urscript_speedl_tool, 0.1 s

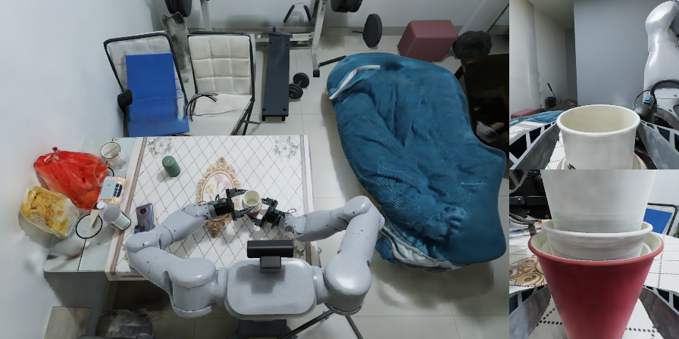R -17 1261 489, -85 22 49, 50 0 87, 76. L -23 1170 491, 96 -10 27, 27 1 -96, 70. Camera 1315, -1 88 48, 100 1 0

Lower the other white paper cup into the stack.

speedl(in_tool([0.000, 0.000, 0.000, 0.00, 0.00, 0.00]), a=5) # right
rq_move(40) # right
speedl(in_tool([-0.017, 0.002, 0.000, 0.00, 0.00, 0.00]), a=5) # left
rq_move(59) # left
